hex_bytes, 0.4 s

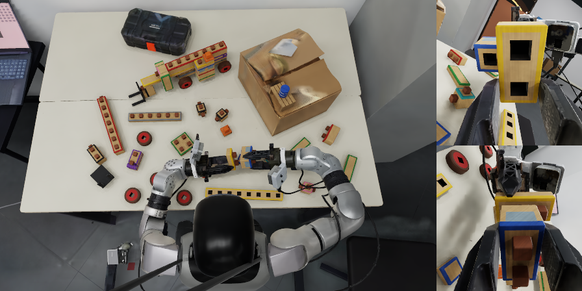R 77 868 245, -96 27 3, -22 -84 50, 31. L 24 889 243, 97 -22 6, -6 -50 -86, 31. Camera 1034, -1 95 32, 100 1 0

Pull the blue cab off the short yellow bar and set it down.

8517D97D08098787EBFFF8248647E978081C808FFF
